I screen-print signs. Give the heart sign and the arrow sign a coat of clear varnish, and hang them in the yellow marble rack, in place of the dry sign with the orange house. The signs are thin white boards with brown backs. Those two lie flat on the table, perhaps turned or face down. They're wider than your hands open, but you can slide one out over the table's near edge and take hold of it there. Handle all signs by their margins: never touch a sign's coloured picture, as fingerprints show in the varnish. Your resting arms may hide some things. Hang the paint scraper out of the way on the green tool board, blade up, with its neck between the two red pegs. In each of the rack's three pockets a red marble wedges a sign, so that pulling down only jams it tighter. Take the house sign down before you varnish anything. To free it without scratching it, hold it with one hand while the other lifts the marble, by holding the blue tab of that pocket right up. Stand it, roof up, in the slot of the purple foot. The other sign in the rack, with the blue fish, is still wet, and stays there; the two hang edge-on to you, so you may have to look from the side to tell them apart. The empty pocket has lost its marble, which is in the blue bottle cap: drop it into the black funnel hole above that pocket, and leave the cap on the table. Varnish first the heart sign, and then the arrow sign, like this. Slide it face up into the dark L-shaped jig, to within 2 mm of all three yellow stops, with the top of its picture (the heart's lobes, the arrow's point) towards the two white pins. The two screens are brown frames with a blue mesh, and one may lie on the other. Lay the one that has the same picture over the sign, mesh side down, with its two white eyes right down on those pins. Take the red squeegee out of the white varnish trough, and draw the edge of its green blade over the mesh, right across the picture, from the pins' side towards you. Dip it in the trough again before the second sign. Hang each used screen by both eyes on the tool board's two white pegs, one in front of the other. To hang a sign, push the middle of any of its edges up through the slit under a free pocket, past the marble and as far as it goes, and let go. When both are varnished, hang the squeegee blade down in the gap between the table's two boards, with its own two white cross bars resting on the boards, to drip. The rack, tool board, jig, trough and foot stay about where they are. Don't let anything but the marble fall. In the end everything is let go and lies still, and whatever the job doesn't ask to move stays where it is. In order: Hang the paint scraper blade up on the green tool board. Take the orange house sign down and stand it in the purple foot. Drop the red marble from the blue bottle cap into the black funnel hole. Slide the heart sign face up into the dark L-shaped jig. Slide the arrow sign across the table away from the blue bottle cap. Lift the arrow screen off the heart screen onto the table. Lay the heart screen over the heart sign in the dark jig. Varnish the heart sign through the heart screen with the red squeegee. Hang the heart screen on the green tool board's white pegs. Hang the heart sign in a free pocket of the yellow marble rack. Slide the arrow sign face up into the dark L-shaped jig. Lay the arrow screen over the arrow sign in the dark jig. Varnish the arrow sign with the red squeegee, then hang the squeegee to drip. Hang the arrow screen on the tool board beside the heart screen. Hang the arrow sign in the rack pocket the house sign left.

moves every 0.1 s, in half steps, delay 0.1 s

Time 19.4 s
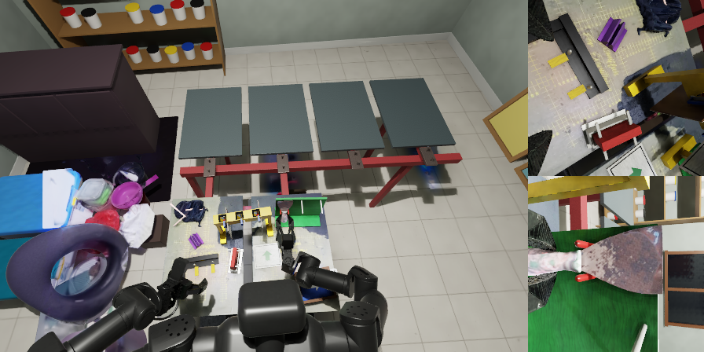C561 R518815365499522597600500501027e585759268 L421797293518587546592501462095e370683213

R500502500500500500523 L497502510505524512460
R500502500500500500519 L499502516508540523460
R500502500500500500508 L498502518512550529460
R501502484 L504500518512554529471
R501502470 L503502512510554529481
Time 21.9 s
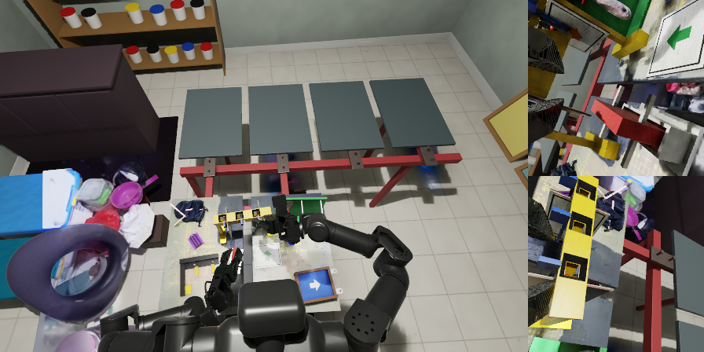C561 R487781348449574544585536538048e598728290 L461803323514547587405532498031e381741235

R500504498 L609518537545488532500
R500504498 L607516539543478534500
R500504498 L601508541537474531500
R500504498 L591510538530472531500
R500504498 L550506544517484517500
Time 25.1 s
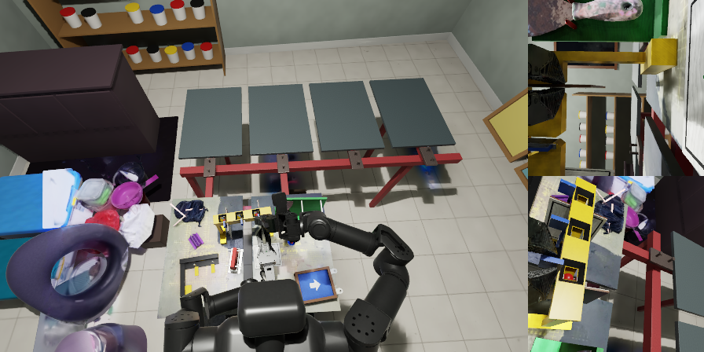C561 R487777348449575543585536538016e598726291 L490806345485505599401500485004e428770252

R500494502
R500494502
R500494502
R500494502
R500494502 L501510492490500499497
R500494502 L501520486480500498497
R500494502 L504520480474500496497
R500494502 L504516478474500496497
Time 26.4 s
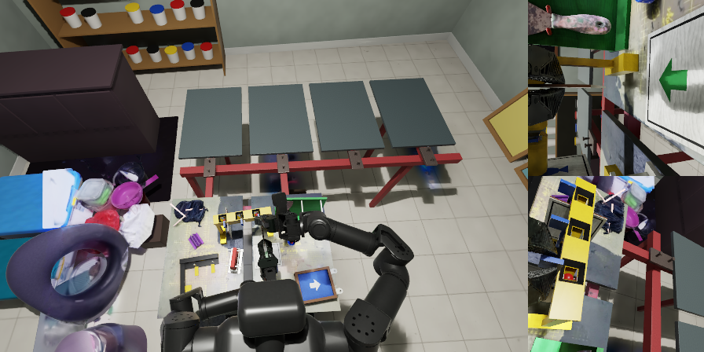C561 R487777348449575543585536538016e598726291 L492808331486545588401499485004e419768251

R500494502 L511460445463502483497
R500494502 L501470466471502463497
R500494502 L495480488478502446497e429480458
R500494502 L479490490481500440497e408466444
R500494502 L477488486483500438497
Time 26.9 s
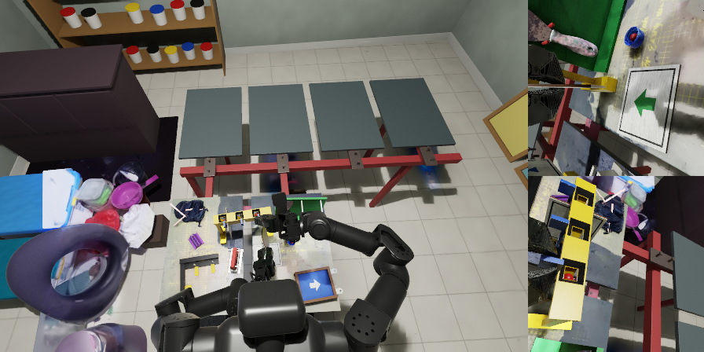C561 R487777348449575543585536538016e598726291 L494802321509569572404526486004e408764246

R500494502 L471486482487500439497
R500494502 L470484479489500439497
R500494502 L462482473489498439497
R500494502 L456480474491498439497
R500504502 L454472472495496439497
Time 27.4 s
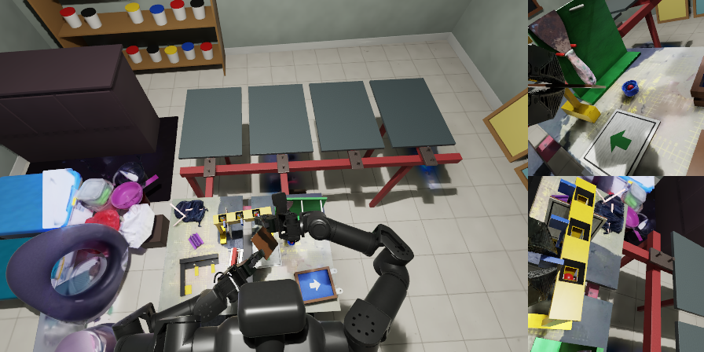C561 R487777348449575543585536538016e598726291 L490796316550558564436575482004e384747233

R500514502 L450464474497494440497
R500522500 L452454472499492440497
R500522500 L452448478503490442497
R500520502 L451446484503488442497
R500516502 L449444490503488442497
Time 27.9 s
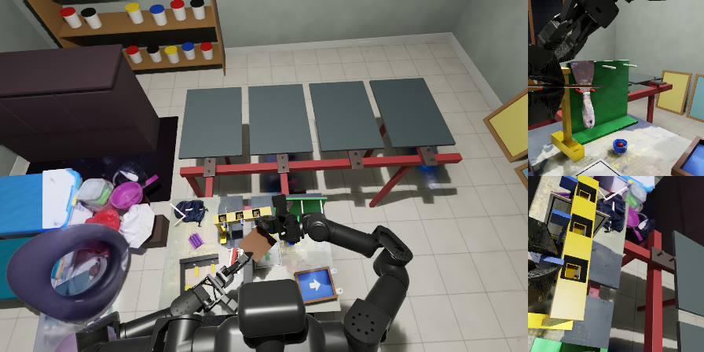C561 R487781348449575543585536538016e598727290 L479782311569520569490598481004e371725228

R500508500 L442448503503484442497
L437454513503480442497
L428466522501474442497
L423476530499470442497
L416494539499468446497
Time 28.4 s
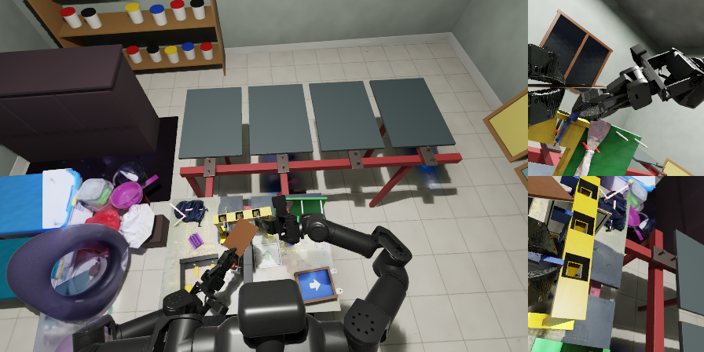C561 R487782348449575543585536538016e598728290 L463769314555482582546588488004e371724227

L412504545499466446497e524556498
L407520550498462448497e532566501
L411530551498462450497
L412546545496460450497
L412556543494458449497
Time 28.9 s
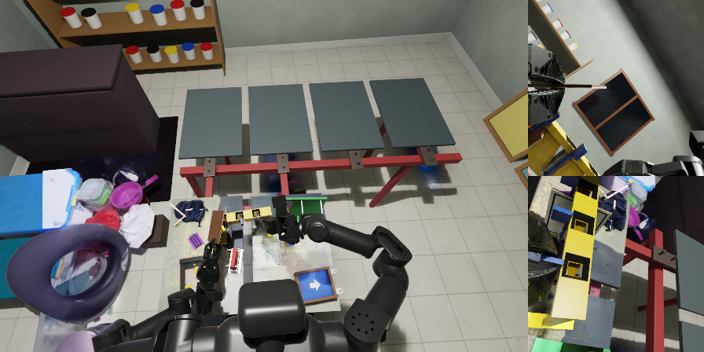C561 R487782348449575543585536538016e598728290 L439773325512467594583555509004e379740225

L417568535492456451497
L421574529492456451497
L428584516490456451497
L435588507488456453497e582564479
L444588495488458457497e581554473
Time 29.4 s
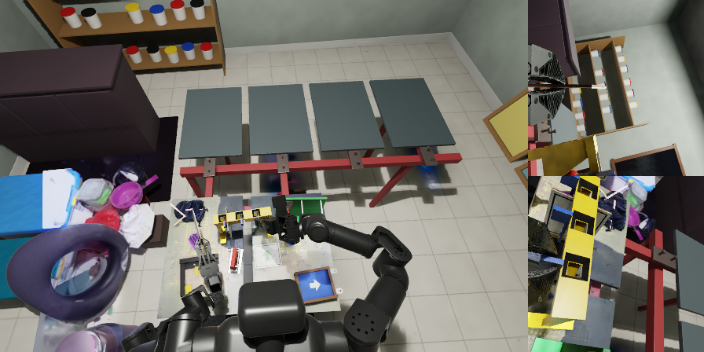C561 R487782348449575543585536538016e598728290 L419792332462482591589518541004e394757224

L445590483485458459497
L465572489490474473497
L484552495497486486497
L490536499499494494497e539518491
L496522504e533514487
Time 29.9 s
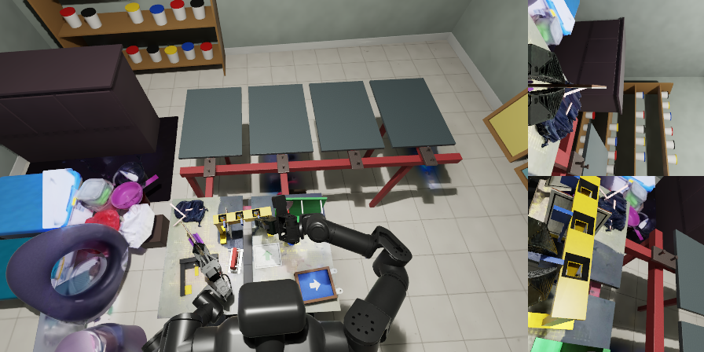C561 R487782348449575543585536538016e598728290 L411811330440502580580501560004e409766221

L492512495
L496504498
hold
hold
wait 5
R500500500500500500514 L498508500
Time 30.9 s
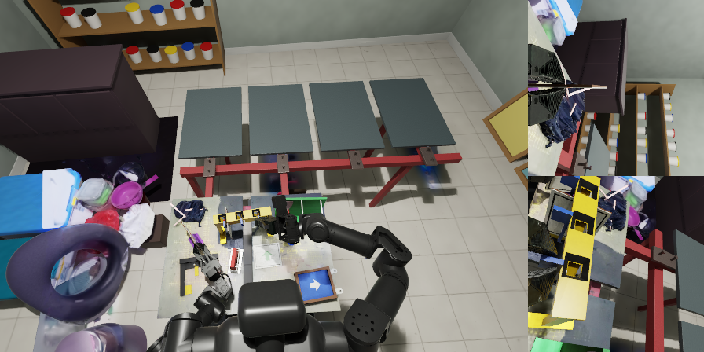C561 R487782348449575543585536538016e598728290 L410813330439502579579501561004e413768220

R500500500500500500512 L498518500
R500500500500500500509 L500522500
R500502500 L502520502
R508484495 L502520502
R517466487 L502520502e524510504
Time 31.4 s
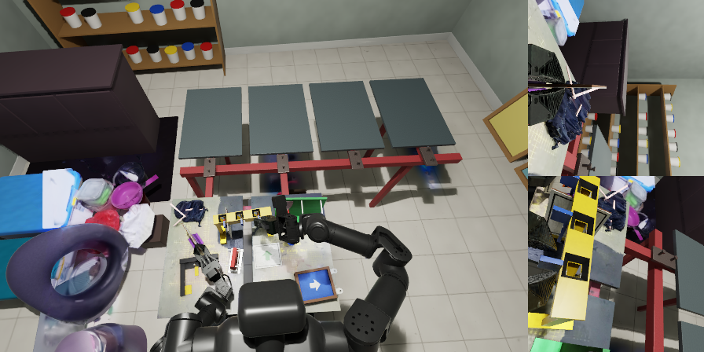C561 R487782347449575543585536538025e599728290 L409817330439502579579500561004e415769221

R521460490 L502516502e522508502
R519464492 L498514498
R513476493 L498508498
R510484497 L498506500
R506492499 L498504500
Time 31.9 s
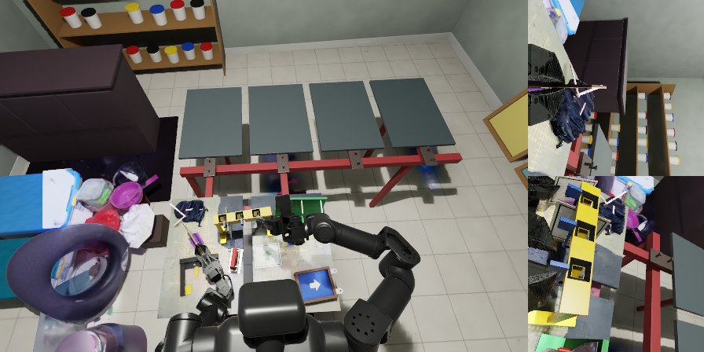C561 R490774345449574543585537538025e602725288 L410820330439501579579500561004e419770221

R504496500 L498504498
R502500500 L498504498
L498506498
L498506498
L498504498
L498504498
L498504498
L498506498
L498506498
L498504498
L498504498
L498504498
L500504498
L500504498
L498504498
L498504498
L498504498
L498504498
L498504498
L498504498
R516520497506490501535 L500504498500500500525
R533538495512480501535 L500504498500500500525
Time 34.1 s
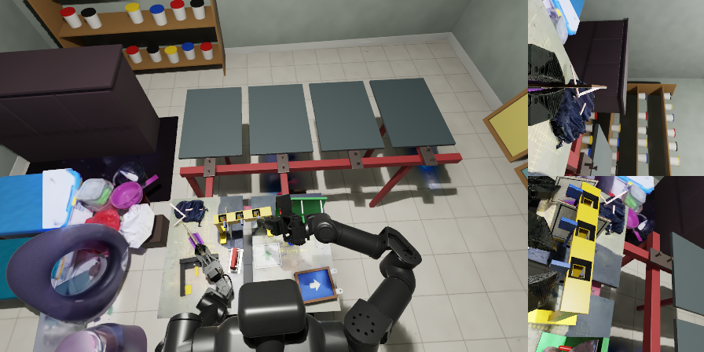C561 R490774345448574543584536540029e604724287 L409820330439502579579500561005e419770221

R559572487516472499527 L504498502500500500520
R572590480520464500511 L506494504502500500508
R584604475518460498500 L515488489
R584606475518460498500 L526482474
R584606477520462498500 L531482470
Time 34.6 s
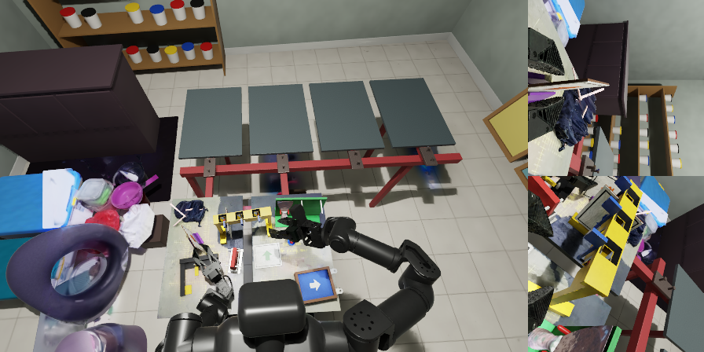C561 R504790342433565537565527571059e614723275 L410820328438502578578501562027e419770220

R583608471520460498500 L526484474
R583610471520460498500 L519486484
R583610473518460498500 L515488489e510498479
R577606472518462498500 L508490497e511500483
R570600474518462498500 L502494498
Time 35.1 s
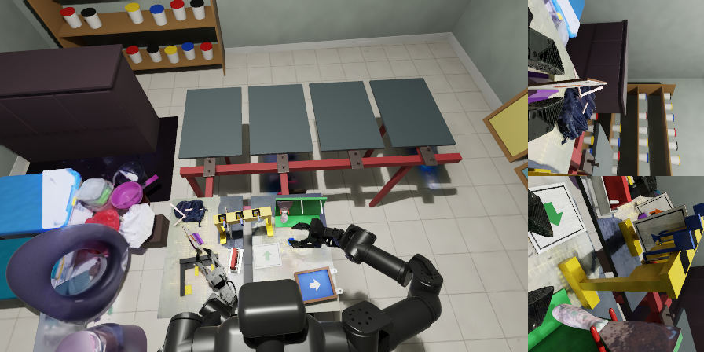C561 R524814338422558523534508594060e617726267 L415818323439502579579501561027e419769215

R538584479510474499500 L502494504
R511572491504488498500 L504492504
R487544491502494500500 L504492504
R487528491 L502492504
R491512493 L502492504
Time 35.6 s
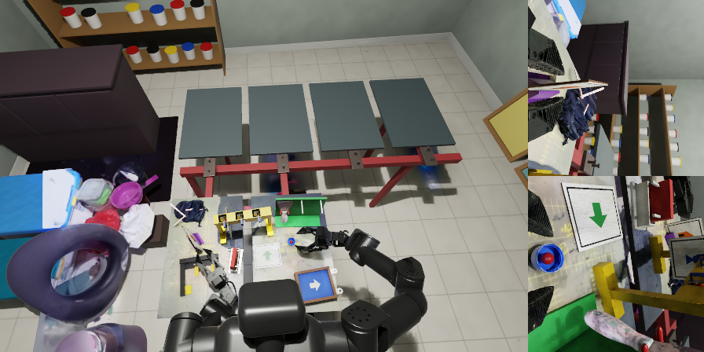C561 R530829336419557516519499598060e612735269 L415818322438502579579501562027e420769214

R495506494 L504492504
R497504494 L504494504
R497504494 L502492504
R496504496 L502492504
R496502496 L504492504
R496502496 L504492504
R498502496 L502494504
R498502496 L502494504
R498502496 L502492504
R496502496 L504492504
R496502496 L504492504
R498502496 L502492504
R498502496 L502492504
R498502496 L504492504
L504492504
L502492504
L502492504
L504492504
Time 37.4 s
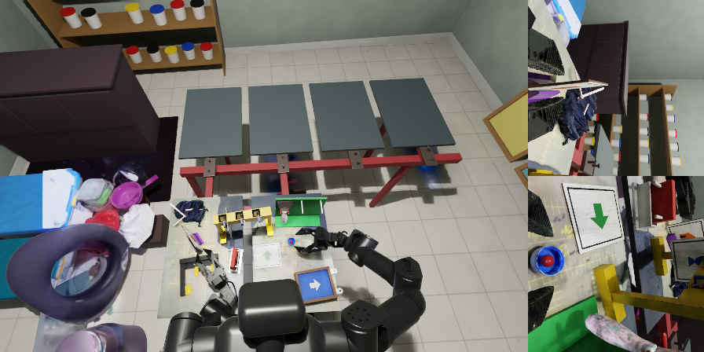C561 R530831335419557515518500598060e610737269 L415818322438502579579501562027e420769214

L504492504
L502492504
L502492504
L504492504
L504492504
L502492504
R494514501 L502492504
R486530501 L504492504
R482538500 L504492504
R484536501 L502492504
R488526503 L502492504
R492518501 L504492504
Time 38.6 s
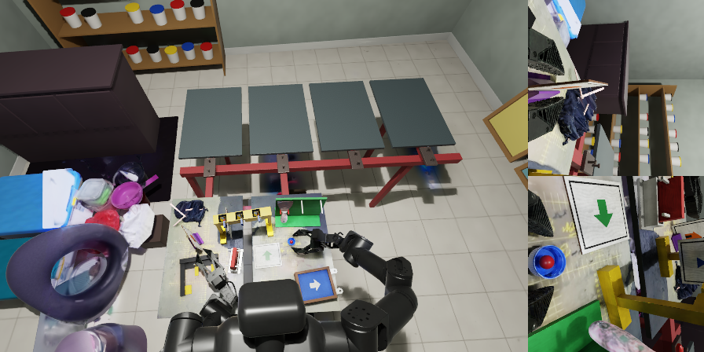C561 R526837336419557515518500598060e606741271 L415818322438502579579501562027e420769214

R498510502 L504492504
R502504502 L502492504
L502492504
L504492504
L504492504
L502492504
L502492504
L504492504
L504492504
L502492504
L502492504
L504492504
L504492504
L502492504
L502492504
L504492504
L504492504
L502492504
L502492504
L504492504
L504492504
L502492504
L502492504
L504492504
L504492504
R500500500498500500474 L502492504
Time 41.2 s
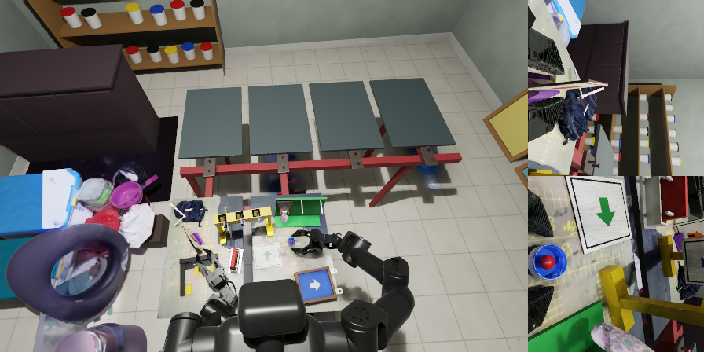C561 R525839336419557515518500598060e604742271 L415818322438502579579501562027e420769214

R500500500498500500474 L502492504
R498500500500500502479 L504492504
R498500500500500502491 L504492504
R498500500500500500494 L502492504
R496500498500500500495 L502492504
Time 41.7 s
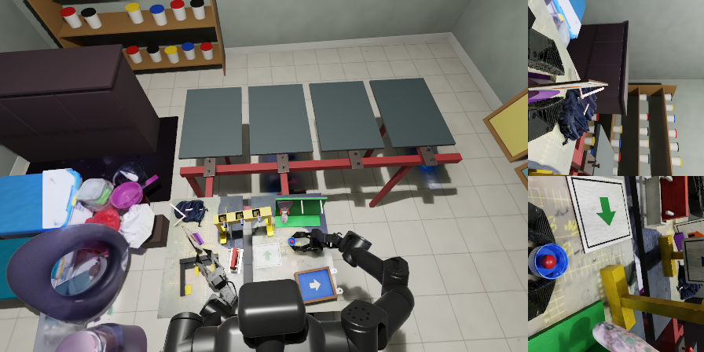C561 R526839336419557515518500598039e604742272 L415818322438502579579501562027e420769214

R496500498500500500495 L504492504
R498500500500500500504 L504492504
L502492504
R498476500 L502492504
R498452500 L504492504
R494428505506498501500 L504492504
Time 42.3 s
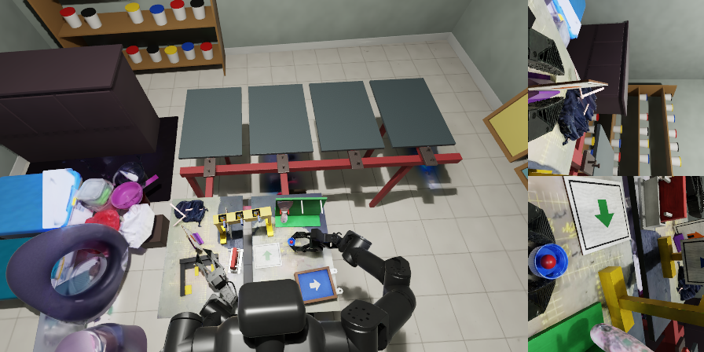C561 R525835336419557514518501598039e607739271 L415818322438502579579501562027e420769214

R487420507508498501500 L502492504
R471406512512492501500 L502492504
R460394517518490500500 L504492504
R452382524522488500500 L504492504
R452380522522488500500 L502492504
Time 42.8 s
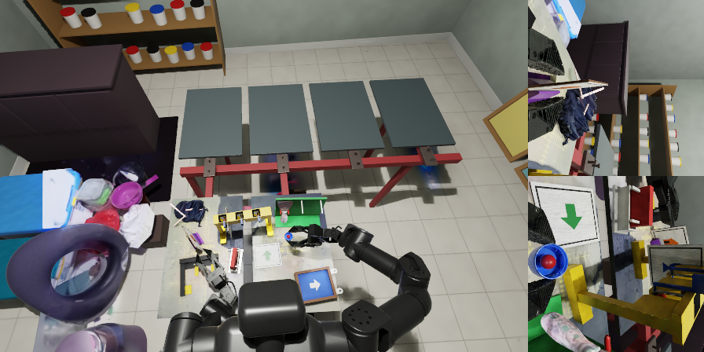C561 R519815337419557515513492599039e614730271 L415818322438502579579501562027e420769214

R452380524522488500500 L502492504
R452382522522488500500 L504492504
R452382520522488500500 L504492504
R452382520522486500500 L502492504
R452380520522486500500 L502492504
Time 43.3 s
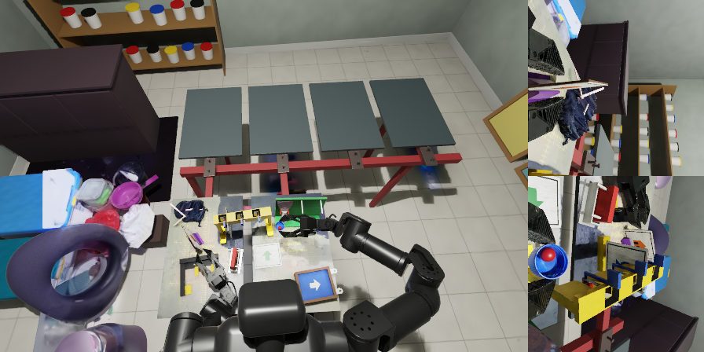C561 R508788342418555516503475597039e617720273 L415818322438502579579501562027e420769214

R450380522522488500500 L504492504
R444384519524486500500 L504492504
R436386521526484500500 L502492504
R415422529536478499500 L502492504
R395454535544472500500 L504492504
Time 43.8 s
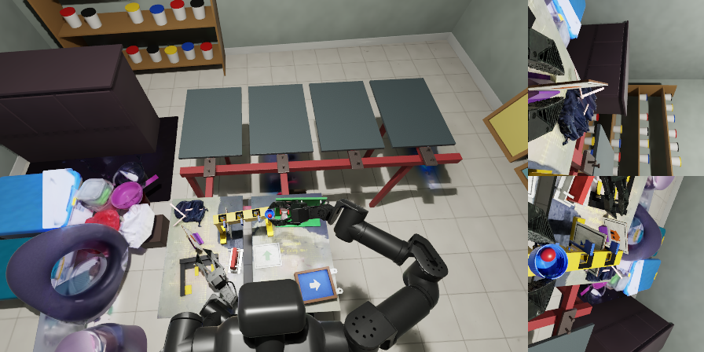C561 R493759349417552518489451587039e611716281 L415818322438502579579501562027e420769214

R389510531540472497500 L504492504
R393544529540472497500 L502492504
R400560524536474499500 L502492504
R408562522532478499500 L504492504
R428548516522484498500 L504492504
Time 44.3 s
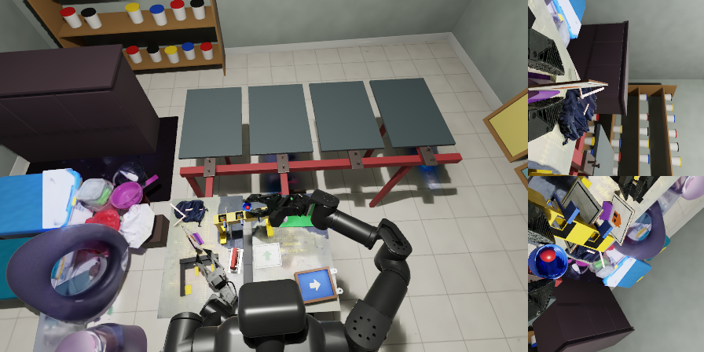C561 R471766357414548517471426561039e596722294 L415818322438502579579501562027e420769214

R445534509516488499500 L502492504
R465520507512492501500 L502492504
R478514502506494499500 L504492504
R488506499 L504492504
R492500497 L502492504
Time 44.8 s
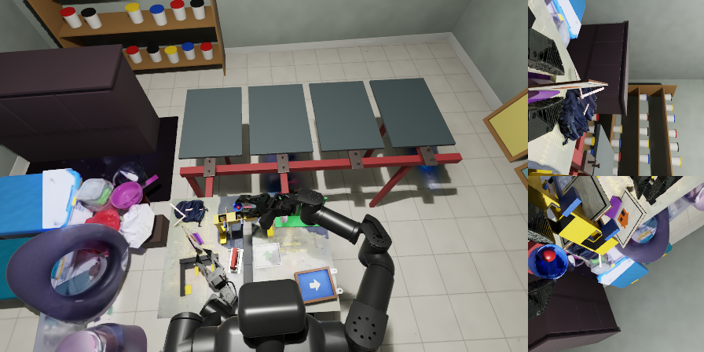C561 R462773360413547516466420550039e586726299 L415818322438502579579501562027e420769214

R496500496 L502492504
R496500496 L504492504
R496500496 L504492504
R496500496 L502492504
R496502496 L502492504
R498502496 L504492504
L504492504
L502492504
L502492504
L504492504
L504492504
L502492504
L502492504
L504492504
L504492504
L502492504
L502492504
L504492504
L504492504
L502492504
L502492504
L504492504
L504492504
R498502498512494499500 L502492504
R498504498524488496500 L504492504
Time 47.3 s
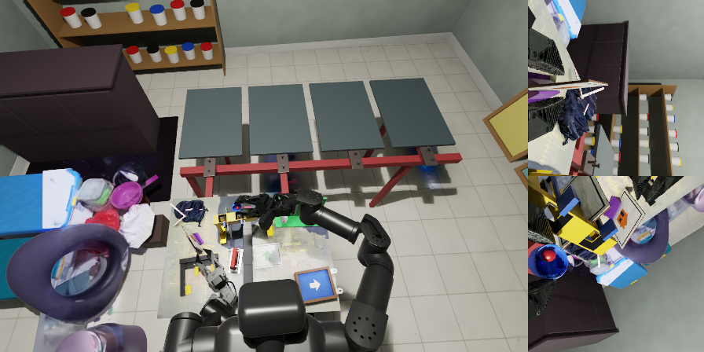C561 R461773359413547515465419548039e585725300 L415818322438502579579501562027e420769214

R500508498537480493500 L504492504
R498506498547474492500 L502492504
R498510498551472490500 L504492504
R498508496553472490500 L504492504
R498506498547476490500 L502492504
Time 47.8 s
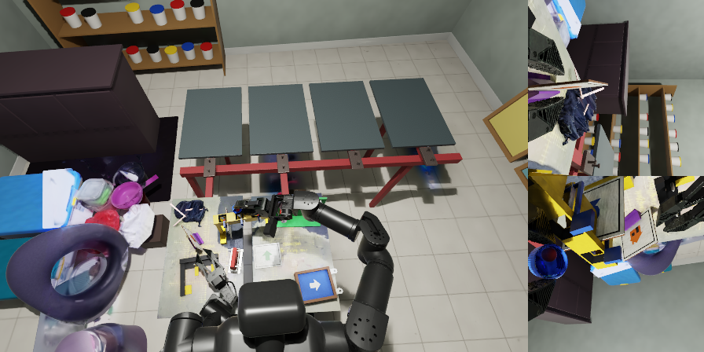C561 R461776358413547515454412505039e584723301 L415818322438502579579501562027e420769214

R496504496541478491500 L504492504
R496500496539478493500 L504492504
R497500494537478493500 L502492504
R499498494537480493500 L504492504
R499498494539480493500 L504492504
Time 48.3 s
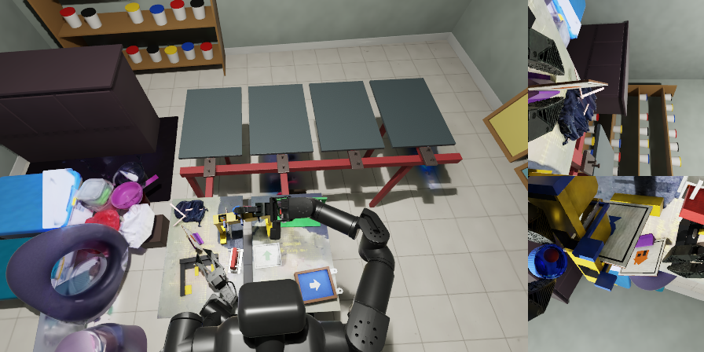C561 R461778356413547515450421463039e584719302 L415818322438502579579501562027e420769214

R500498496539480493500 L502492504
R500498498537480493500 L504492504
R500498498529484494500 L504492504
R500498498522490496500 L502492504
R500498500514494499500 L504492504
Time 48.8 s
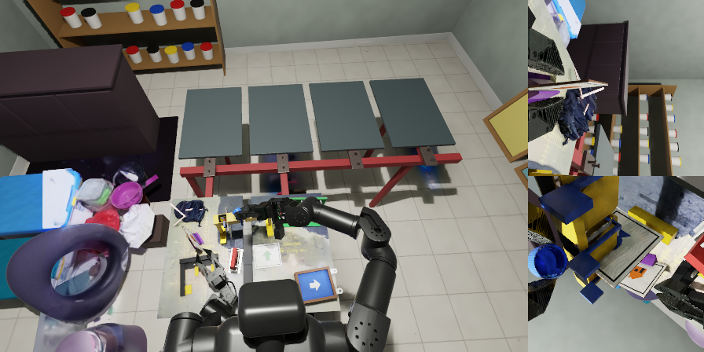C561 R461778355414548515455440434039e585717303 L415818322438502579579501562027e420769214

R498498500508496499500 L504492504
R500498504 L502492504
R500496504 L504492504
R498496502 L504492504
R498496502 L502492504
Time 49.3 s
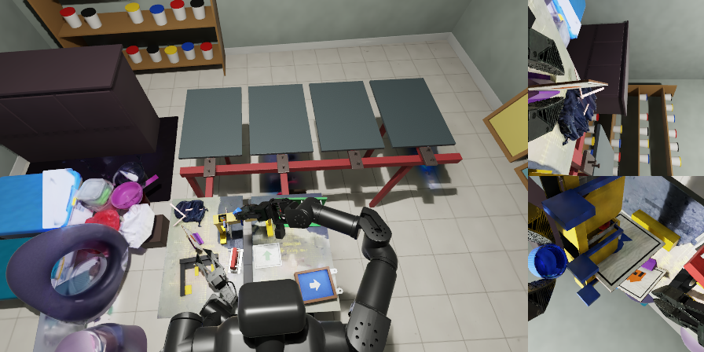C561 R461778355414548516456444430039e585717303 L415818322438502579579501562027e420769214

R500498502 L502492504
R500498504 L504492504
R500498504 L504492504
R500498504 L502492504
R500498504 L502492504
R500498504 L504492504
R500498504 L504492504
L504492504
L504492504
L504492504
L502494504
L500496502
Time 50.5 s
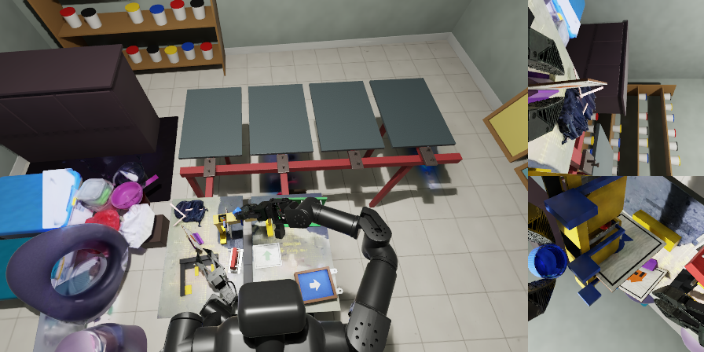C561 R461778355414548516456444429039e585716303 L415818322438502579579501561027e420769214

hold
hold
hold
R500498502488506503500
R500496504475512506500
R499496506461520509500
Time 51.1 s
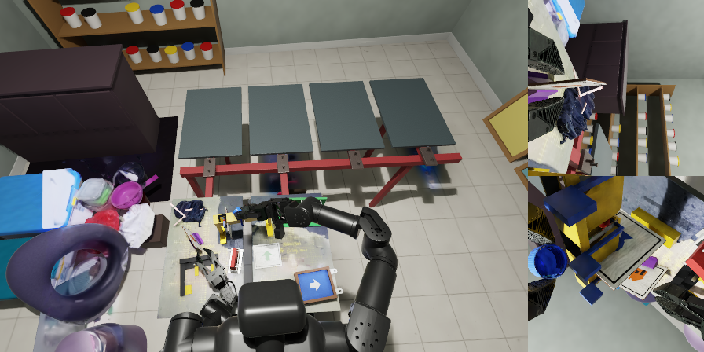C561 R461778355413548516455439434039e585717303 L415817322438502579579501562027e420769214

R499496506451526510500
R499494506447530510500
R499494508445530511500
R499494506445528511500
R501494506445530509500
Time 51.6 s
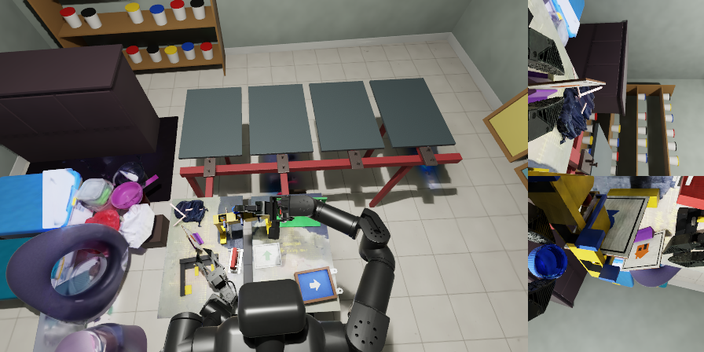C561 R461776357413547516451415481039e584720302 L415817323438502579579501562027e420769214

R499490506445530511500
R500490504445530511500
R505492506445530511500
R508486503447530512500
R541468489451528508500
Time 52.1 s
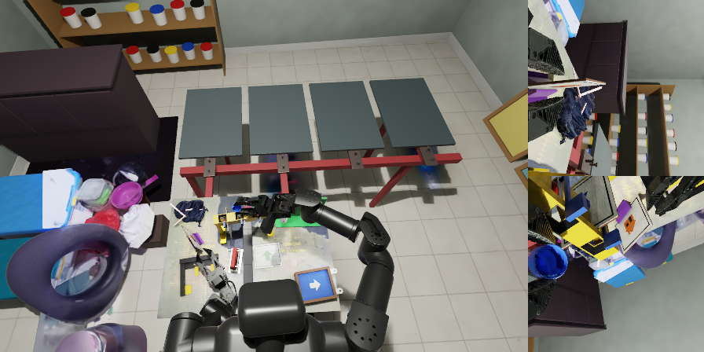C561 R461773359413547516461416538039e586723300 L415817323438502579579501562027e420769214

R569448472455526506500
R593438472459526505500
R595436468461524505500
R601446466462524503500
R605456467462526503500
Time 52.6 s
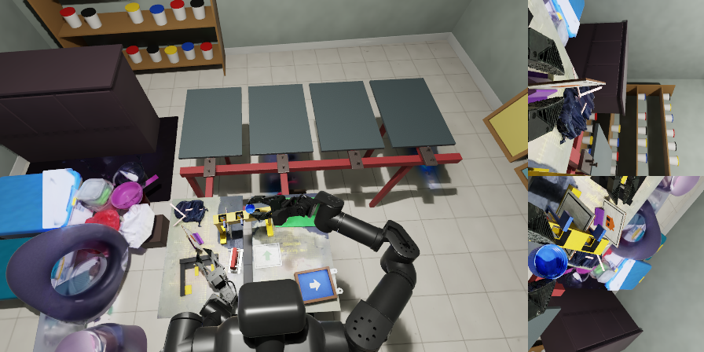C561 R479761352415550516479439576039e603719290 L415817323438502579579501562027e420769214

R601506470464526503500
R593548472468522501500
R574590474472518500500
R558606479476516500500
R550614478478514502500
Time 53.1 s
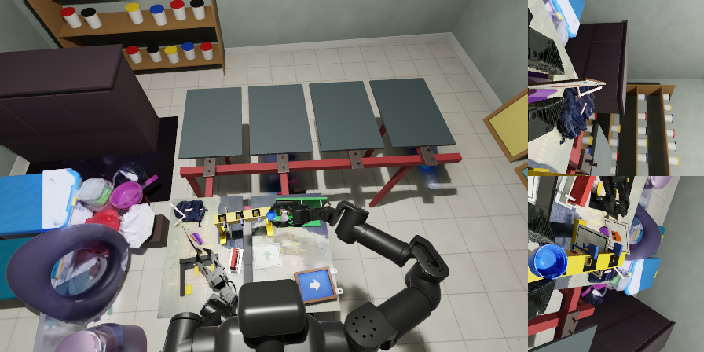C561 R500769345417553517496463593039e616715277 L415817323438502579579501562027e420769214

R550614480480512502500
R550616480478512500500
R548616480478512500500
R544614480480512500500
R544616480480512500500
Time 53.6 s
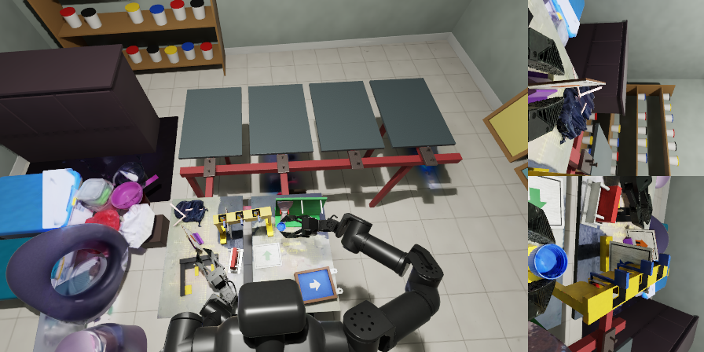C561 R512796341418555516506479598039e616722272 L415817323438502579579501562027e420769214

R544614478480512502500
R544614478480512502500
R542608477480512500500
R536600479482510500500
R523580484488506501500
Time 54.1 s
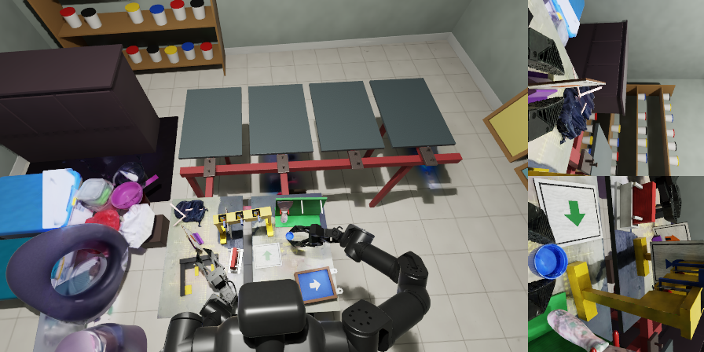C561 R523822338419556516516495599039e612732271 L415817323438502579579501562027e420769214

R513568487492504499500
R503554492
R499548494
R496534496
R496524496
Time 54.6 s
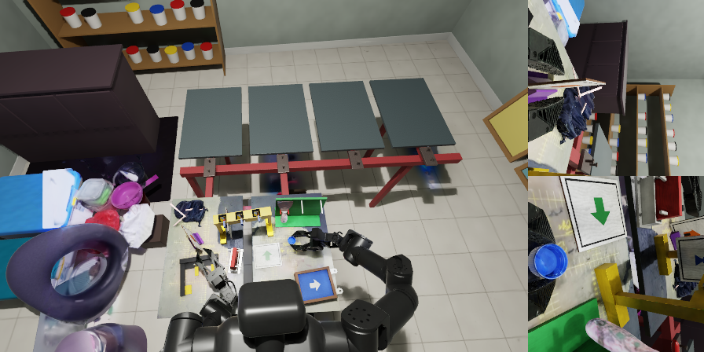C561 R526837336419557516519500598039e606740272 L415817323438502579579501562027e420769214

R498512496
R500506496
hold
hold
hold
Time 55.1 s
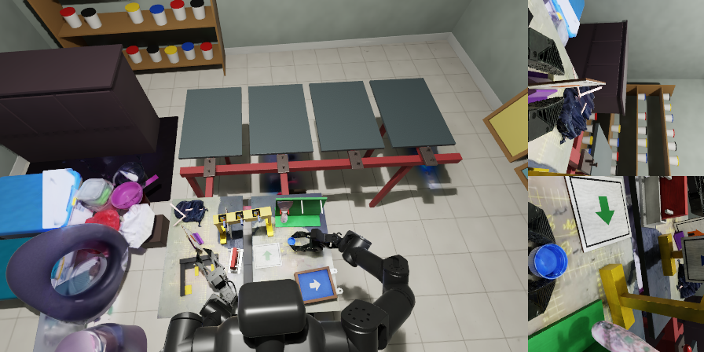C561 R526839336419557515519500598039e604741273 L415817323438502579579501562027e420769214

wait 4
R500500500500500500524
R500500500500500500524
R500500500500500500519
R500500500500500500508
hold
